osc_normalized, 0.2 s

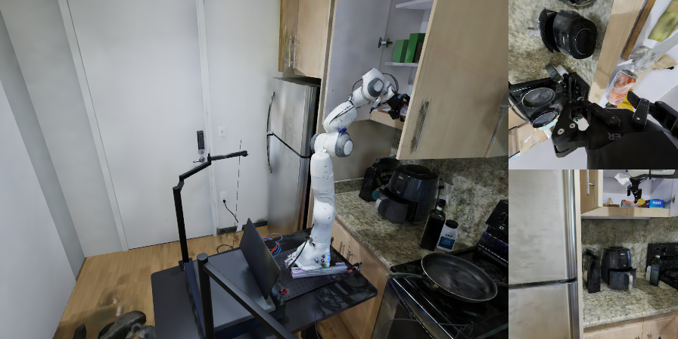R 577 63 697, 61 -42 -67, 76 8 65, 88. Camera -820 -911 1013, 38 83 -41, 91 -41 0

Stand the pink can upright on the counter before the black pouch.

[0.136, -0.018, 0.143, 0.049, -0.167, -0.054, -1.00]
